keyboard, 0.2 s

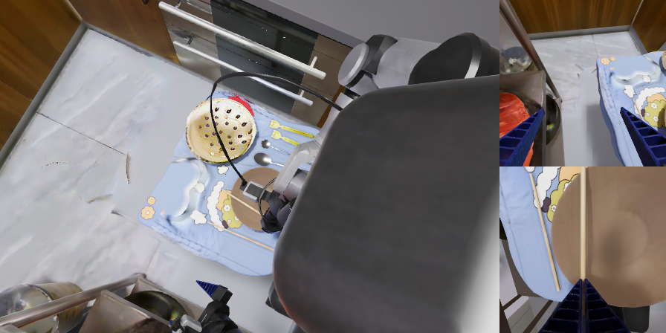R 59 1031 44, -25 96 -15, 49 26 83, 5. L -147 888 -154, -66 60 45, 55 -1 83, 103. Camera 1093, 0 98 18, 100 0 0

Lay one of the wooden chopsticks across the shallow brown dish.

R> f5 x5
